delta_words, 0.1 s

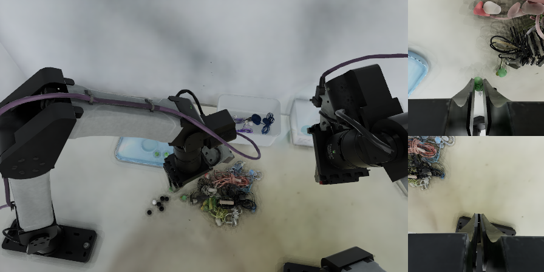R 217 514 238, -4 91 41, 99 0 11, 4. L -68 689 291, -1 100 -1, 49 0 -87, 10. Camera 715, 0 85 53, 100 0 0

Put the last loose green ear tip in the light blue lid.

R right 0 close 4 L left 2 up 15 near 1 tipright 1 close 10
